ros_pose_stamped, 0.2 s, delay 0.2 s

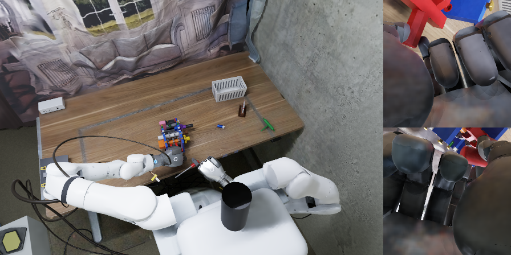R 299 -35 109, 76 17 -63, -61 -15 -78, 12, tips -44 -155 228, -44 -177 229, -8 -128 156, 13 -124 144, 20 -139 139. L 379 35 74, 62 -18 -76, -5 -98 20, 14, tips -49 159 222, -49 182 223, -16 144 139, 0 148 130, 17 150 127. Camera -195 170 1238, 52 -19 -83, -34 -94 0
right_pose: {position: {x: 0.2994, y: -0.0354, z: 0.1086}, orientation: {x: -0.708, y: 0.559, z: -0.271, w: 0.335}}
right_gripper: {position: 0.0125}
right_thumb: {thumb_x: -0.0444, thumb_y: -0.1548, thumb_z: 0.2285}
right_index: {index_x: -0.0443, index_y: -0.1770, index_z: 0.2290}
right_middle: {middle_x: -0.0081, middle_y: -0.1280, middle_z: 0.1560}
right_ring: {ring_x: 0.0127, ring_y: -0.1242, ring_z: 0.1441}
right_little: {little_x: 0.0202, little_y: -0.1393, little_z: 0.1391}
left_pose: {position: {x: 0.3792, y: 0.0347, z: 0.0736}, orientation: {x: 0.939, y: 0.011, z: 0.329, w: 0.101}}
left_gripper: {position: 0.0145}
left_thumb: {thumb_x: -0.0488, thumb_y: 0.1591, thumb_z: 0.2217}
left_index: {index_x: -0.0494, index_y: 0.1821, index_z: 0.2226}
left_middle: {middle_x: -0.0164, middle_y: 0.1437, middle_z: 0.1387}
left_ring: {ring_x: 0.0004, ring_y: 0.1479, ring_z: 0.1297}
left_little: {little_x: 0.0173, little_y: 0.1503, little_z: 0.1265}

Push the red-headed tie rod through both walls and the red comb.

right_pose: {position: {x: 0.2995, y: -0.0353, z: 0.1087}, orientation: {x: -0.709, y: 0.559, z: -0.271, w: 0.335}}
right_gripper: {position: 0.0000}
right_thumb: {thumb_x: -0.0447, thumb_y: -0.1543, thumb_z: 0.2287}
right_index: {index_x: -0.0441, index_y: -0.1766, index_z: 0.2289}
right_middle: {middle_x: -0.0081, middle_y: -0.1280, middle_z: 0.1559}
left_pose: {position: {x: 0.3884, y: 0.0324, z: 0.0747}, orientation: {x: 0.938, y: 0.011, z: 0.330, w: 0.100}}
left_gripper: {position: 0.0000}
left_thumb: {thumb_x: -0.0490, thumb_y: 0.1589, thumb_z: 0.2218}
left_index: {index_x: -0.0493, index_y: 0.1820, index_z: 0.2226}
left_ring: {ring_x: 0.0004, ring_y: 0.1479, ring_z: 0.1298}
left_little: {little_x: 0.0173, little_y: 0.1503, little_z: 0.1266}
